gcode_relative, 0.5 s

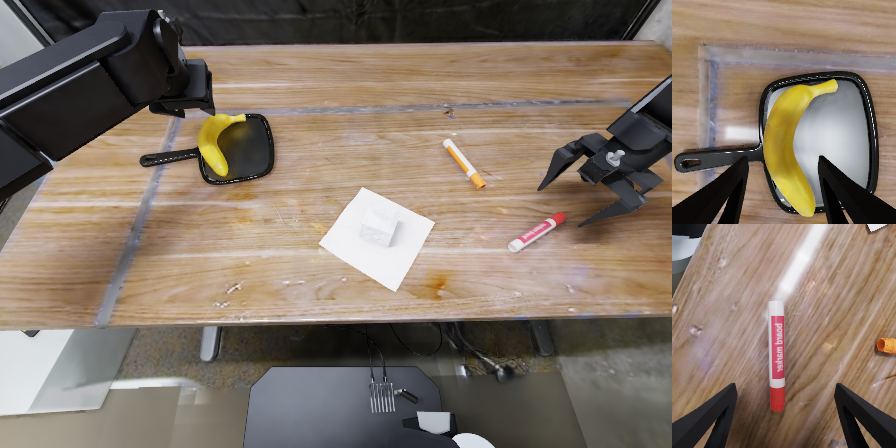R 480 -330 75, -17 30 -94, 87 50 1, 75. L 669 282 94, 36 3 -93, 10 -100 1, 53. Base. Camera 218 27 463, 50 0 -87, 0 -100 0

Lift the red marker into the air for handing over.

T1 G91 G1 X-2.8 Y-0.9 Z-13.0 A0.1 B0.2 C1.0 S75.5
T2 G91 G1 X0.7 Y0.2 Z3.7 A0.1 B-0.3 C0.0 S54.4
